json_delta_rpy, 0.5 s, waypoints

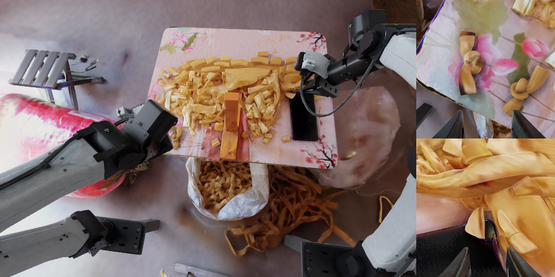R 465 -210 56, 13 46 -88, 99 -15 7, 30. L 252 197 66, 38 9 -92, 48 -87 11, 38. Camera 90 10 611, 32 8 -94, 11 -99 -5

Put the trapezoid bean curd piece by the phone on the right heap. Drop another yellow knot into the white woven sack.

{"right": {"position": {"x": -8.5, "y": -0.9, "z": 11.8}, "rotation": {"roll": 1.7, "pitch": -0.8, "yaw": 1.4}, "grip": 0.31}, "left": {"position": {"x": 16.3, "y": 13.8, "z": 4.2}, "rotation": {"roll": -0.6, "pitch": -3.9, "yaw": -1.0}, "grip": 0.40}}
